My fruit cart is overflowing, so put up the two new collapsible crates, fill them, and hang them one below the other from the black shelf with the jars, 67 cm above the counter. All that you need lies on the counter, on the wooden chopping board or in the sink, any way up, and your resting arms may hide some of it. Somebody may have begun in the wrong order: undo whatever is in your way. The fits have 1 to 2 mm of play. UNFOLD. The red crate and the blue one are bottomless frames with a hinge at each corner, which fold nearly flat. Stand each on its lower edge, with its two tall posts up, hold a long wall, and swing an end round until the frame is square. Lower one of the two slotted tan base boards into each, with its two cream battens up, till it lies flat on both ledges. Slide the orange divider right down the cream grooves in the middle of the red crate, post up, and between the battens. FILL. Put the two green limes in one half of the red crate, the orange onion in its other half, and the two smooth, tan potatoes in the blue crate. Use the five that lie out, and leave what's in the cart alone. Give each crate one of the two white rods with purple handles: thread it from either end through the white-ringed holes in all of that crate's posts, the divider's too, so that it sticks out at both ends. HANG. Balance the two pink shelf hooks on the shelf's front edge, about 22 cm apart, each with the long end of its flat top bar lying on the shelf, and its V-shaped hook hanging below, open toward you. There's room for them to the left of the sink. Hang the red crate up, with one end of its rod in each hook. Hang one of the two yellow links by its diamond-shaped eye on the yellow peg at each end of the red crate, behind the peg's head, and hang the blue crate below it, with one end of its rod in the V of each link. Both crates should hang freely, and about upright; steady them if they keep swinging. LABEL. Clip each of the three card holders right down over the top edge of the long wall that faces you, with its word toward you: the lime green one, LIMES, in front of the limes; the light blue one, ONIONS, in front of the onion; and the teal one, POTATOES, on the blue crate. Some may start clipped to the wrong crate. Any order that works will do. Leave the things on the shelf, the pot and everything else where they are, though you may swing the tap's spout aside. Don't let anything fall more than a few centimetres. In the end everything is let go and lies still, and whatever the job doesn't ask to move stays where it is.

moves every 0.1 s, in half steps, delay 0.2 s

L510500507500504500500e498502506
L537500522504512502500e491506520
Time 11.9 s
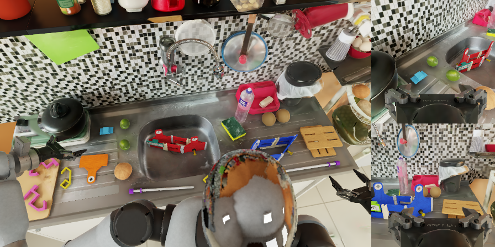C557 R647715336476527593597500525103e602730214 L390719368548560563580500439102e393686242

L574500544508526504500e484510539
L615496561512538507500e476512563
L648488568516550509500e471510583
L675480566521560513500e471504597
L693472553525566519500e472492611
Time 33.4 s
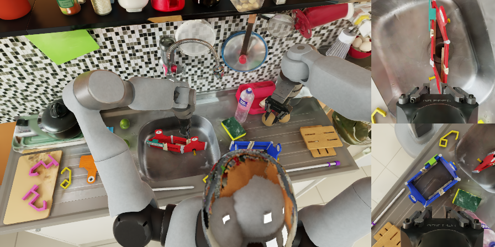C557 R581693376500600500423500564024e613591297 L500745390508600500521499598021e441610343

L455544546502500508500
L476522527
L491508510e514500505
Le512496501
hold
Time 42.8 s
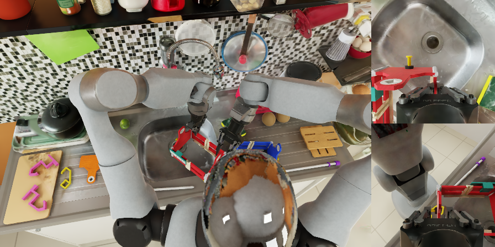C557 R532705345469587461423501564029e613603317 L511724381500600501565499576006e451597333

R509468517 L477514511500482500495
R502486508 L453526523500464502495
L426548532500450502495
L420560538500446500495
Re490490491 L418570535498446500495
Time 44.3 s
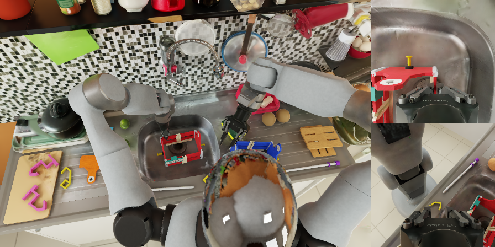C557 R535696350468587463424500565029e613600313 L474768399500600500476500597006e438621350

Re492492494 L498506498498500500517
L498502502500500500514
hold
L498502496
L498502496
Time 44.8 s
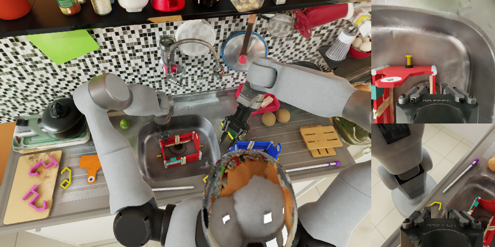C557 R535696350468587463424499565029e612599313 L473770399500600500475500597021e440622352

L498502496
L500502496
hold
hold
hold
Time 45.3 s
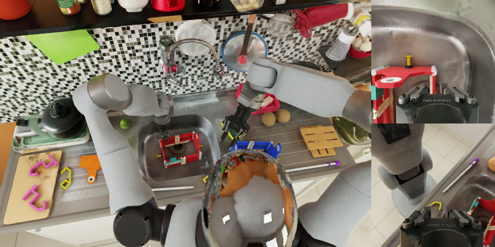C557 R535696350468587463424499565029e612599313 L473770399500600500475500597022e439622351

hold
R481524509500508502500 L500478500
R465548516500514502500 L500456500
R449578521498520498506 L496422500502506496500
R438592527498524498506 L490406491504512494500e493426444
R434600526498526498505e474546565 L482396471507526490500e477416417
R434600526498526500500e482558569 L473396448509540490500
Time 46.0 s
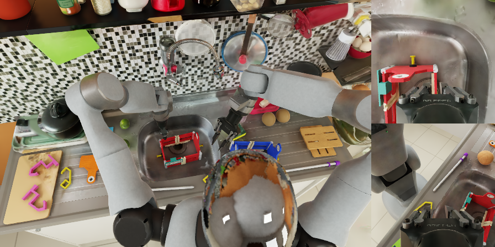C557 R526706355462587468432498574032e607602319 L473759398502600500478500597022e437615345

R427596524496524502500 L468402430507544488500
R428596526496526500500 L470406420505548488500
R428598530498526500500e478578567 L465414416502550494500
R432600530498526500500e488594565 L463420412502552498500
R426594526498524502500 L459426410502554502500
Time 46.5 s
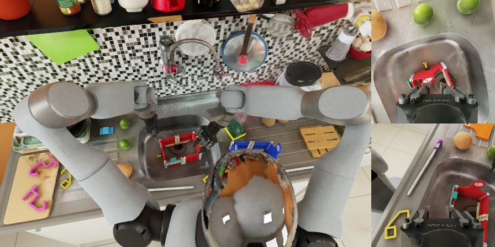C557 R509731363456587478453498588035e599614334 L465734384511599503516495599022e426599319

R426590526498524502500 L455430407502554504500e481474379
R443572521498520502500e488586541 L451436407502556508500e491478379
R459554516498514500500e506586532 L445440409503556514500
R475522509500508502500 L456456427503544514500
R490504503 L467468446501532512500
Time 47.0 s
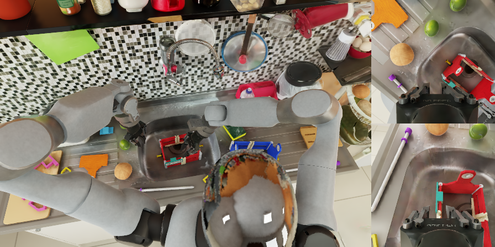C557 R494753370453587487471499596035e594634347 L453715361507600500563496578022e419593290

Re516522503 L483486473500516506500
Re516522503 L494496492e485512487
R496498498 Le486510497
hold
hold
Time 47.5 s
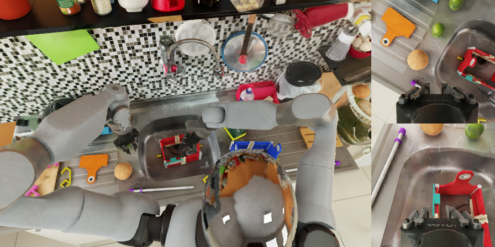C557 R492754371452587488474499596035e597641349 L447710352500600500577500564022e417594277

hold
hold
hold
hold
hold
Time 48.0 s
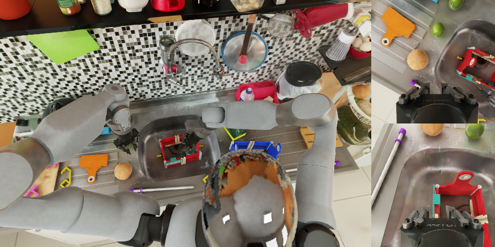C557 R491754371452587488474499596035e596642349 L448710352500600500577500564022e416594277

hold
R486522495
R472542490
R467554484e487564517
R471552488e491570516
R468538490
R476530495
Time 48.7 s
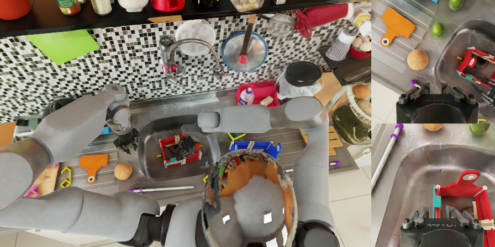C557 R487762369452587488473498596035e594648351 L448710352500600500577500564022e416594277

R486518497500502500474
R496508498500502500474e504516502
R498502498500500500481e506512500
R498500498500500500490
R498500498500500500490
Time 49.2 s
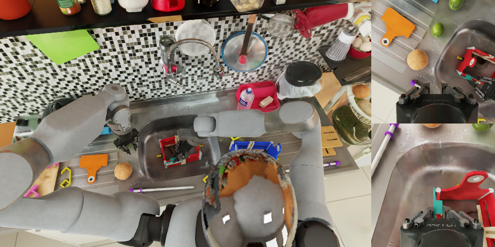C557 R483767369452587489475499597019e593656352 L448710352500600500577500564022e416594277

R500500500500500500490
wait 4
R500476500
R500452500
R500430502
R500422502
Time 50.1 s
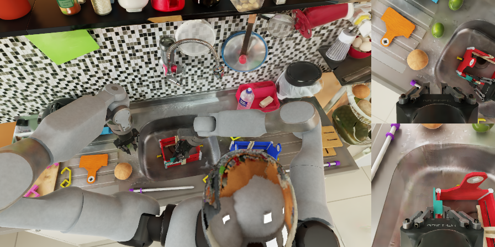C557 R484765368452587488475499597019e594655352 L448710352500600500577500564022e416594277

R527428520500506502490e543468484
R554438537496514502490e561474479
R581450555494522502490
R585450557494522502490
R593454557494524502490
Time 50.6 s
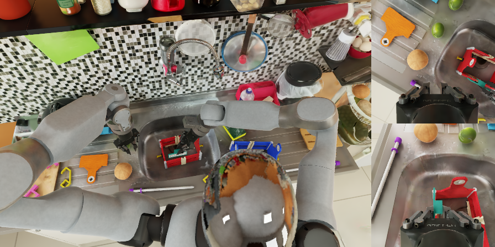C557 R491749373450586489481501598019e602647348 L448710352500600500577500564022e416594277

R597458558492524502490
R603462556492524502490e554462461
R603464558492526502490e546456461
R609468554494526502490
R609472550494526502490
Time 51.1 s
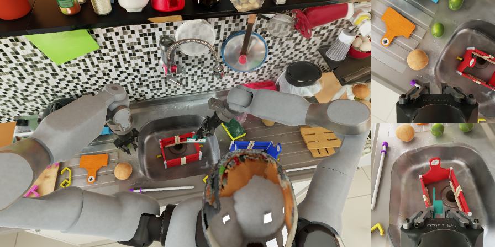C557 R513738386447584493501509600019e618640340 L448710352500600500577500564022e416594277

R612476540492528502490
R612478536492528502490e541472456
R616486531490528503490e537470456
R621492527492528502490
R623500519492528502490
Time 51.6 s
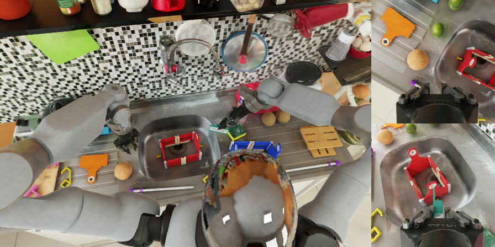C557 R540732395444583499523516596019e631635329 L448710352500600500577500564022e416594277

R620502509490528501490
R620508503490528501490e535490454
R618510499492526504490e531488456
R621518493492526502490
R619522487492526502490
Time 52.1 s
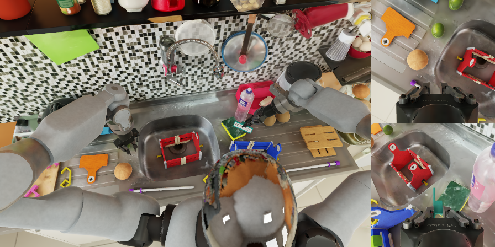C557 R569732398443582506544525586019e641634318 L448710352500600500577500564022e416594277

R615526480490526501490
R615528480490526501490e526504459
R614530476492524502490e522502461
R614532474492524502490
R608532474492524502490
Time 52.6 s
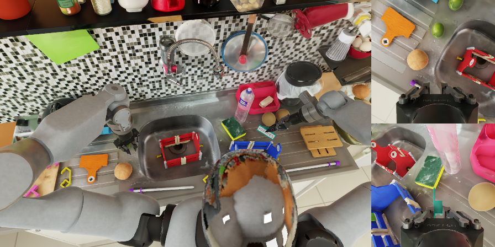C557 R598739394443582512561532572019e649636307 L448710352500600500577500564022e416594277

R602530476494522502490
R565540482496514502490
R535550492498508502490e499512512
R510544495e493506522
R508534496
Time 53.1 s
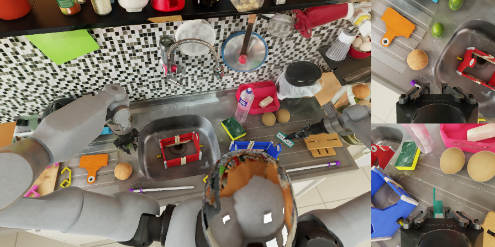C557 R619747389444581518571536560019e654639300 L448710352500600500577500564022e416594277

R502516500498500498517
R502506500498500498517
R502500500500500500513
R502502500
hold
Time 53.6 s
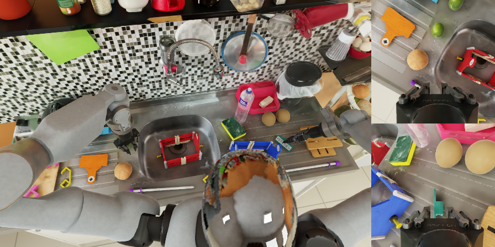C557 R620753388445581517572537559032e653640302 L448710352500600500577500564022e416594277

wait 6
R514478495
R529456492
R549438489511498489500
R559434481519496477500
R553440475536490464531
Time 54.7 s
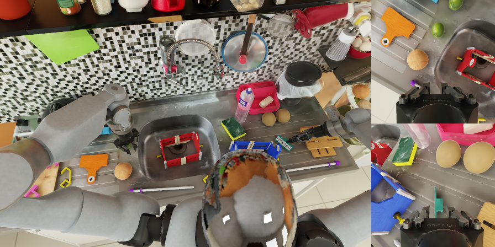C557 R624748387445582518572535560034e654639297 L448710352500600500577500564022e416594277

R547452475547486453531
R532462470551484449522e523516337
R530468470553484447506e511530340
R526480467555482447500
R528486468555482445500
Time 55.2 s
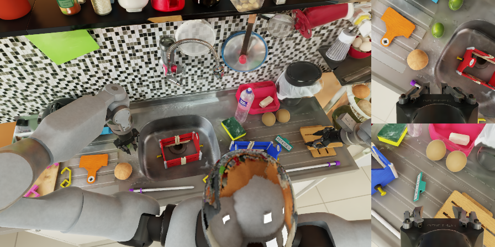C557 R641736381479587545569481570064e659635267 L448710352500600500577500564022e416594277

R534500460555482443500
R539514452549484445500
R539530452547486447500
R539536456547486449500
R530544462534490462500
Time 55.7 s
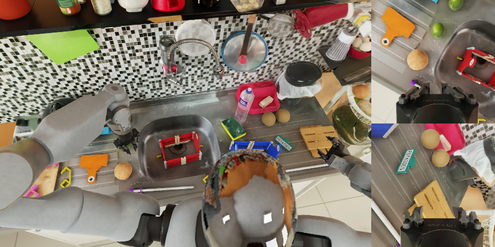C557 R653733376508556582532420551064e655630248 L448710352500600500577500564022e416594277

R528540470524494471500
R517518485513498483500
R509514490
hold
hold
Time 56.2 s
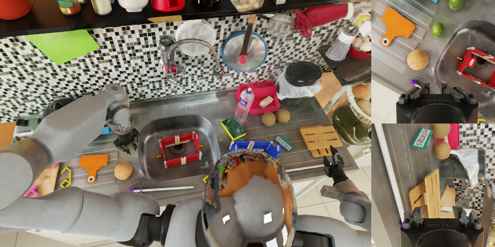C557 R659740369514531594505405531064e659639252 L448710352500600500577500564022e416594277

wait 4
R503510524
R505520550
R506516564
R511512563
R511508553
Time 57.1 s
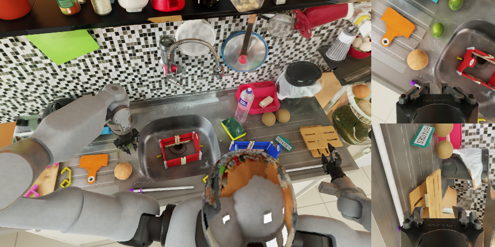C557 R659743375514532594504405531064e661645252 L448710352500600500577500564022e416594277

R510504545
R507500526502500500460
R503494512502500500460
R502496504502500500460
R500494504502500500465
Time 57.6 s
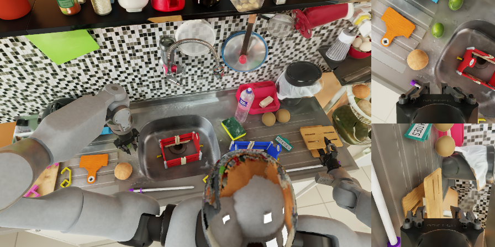C557 R661746384514531594504405531045e663656253 L448710352500600500577500564022e416594277

R500494502500500500476
R500496502500500500490
hold
hold
hold
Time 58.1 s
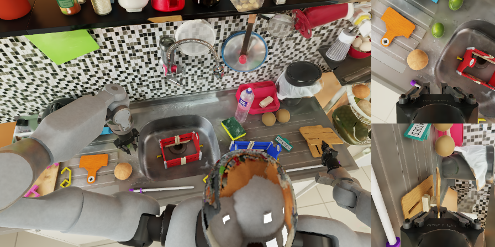C557 R661745385514531594504405530005e663656252 L448710352500600500577500564022e416594277

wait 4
R500478500
R500456500
R498426502
R496416500 Le474520501
R478400501497498510496 Le468526500
R462394498493498520496 L504500502
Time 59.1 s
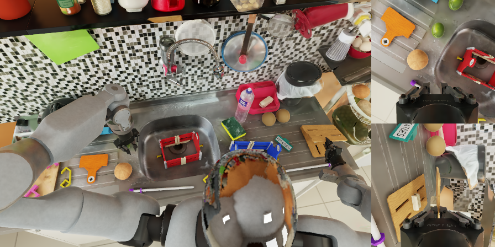C557 R661736385514531594505405530005e661647251 L447710352500600500577500564022e416594277

R440386499488498529496
R426388496484500537496
R408392495481498547496 Le476520501
R398402494481498553496 Le476520501
R392412496479500559496
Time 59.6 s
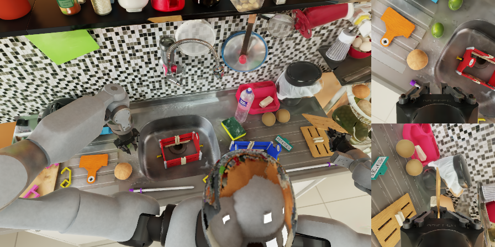C557 R649711383505545589531415542005e652626243 L448710352500600500577500564022e413597277

R384424496476500563496
R384434496476500565496
R384444496474500567496
R384458496474500567496 L532494508504500496500
R384468496474500567496 L563490516508500492500
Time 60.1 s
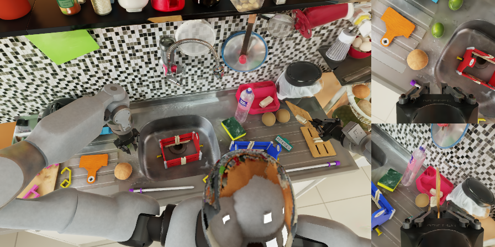C557 R619694380474559577571458556005e648624238 L448710352500600500577500564022e411598277

R380484491472500569496 L597488521513500489518
R378492491470500570496 L617486525515498487518
R378508489470500570496e533556546 L625484525515498485513
R378518489470502570496e533566548 L623486525513500487500
R381538487470502568496 L621486527513500487500e548468537
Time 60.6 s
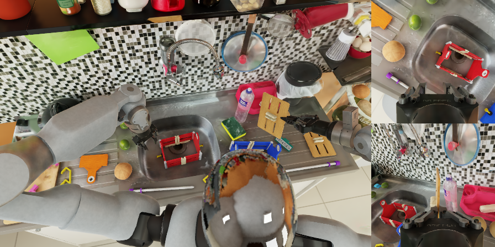C557 R588687378439548563578522558005e657639245 L469707358510599511575486565038e414596281

R381548485470500568496 L623484527515498485500e554466533
R391566486472498565496 L621484527515498487500
R394566490478500565496e471734518 L623486525515498487500
R422568492483500545496e471618514 L623484527515498485500
R452564493489500525496 L623482529515500485500
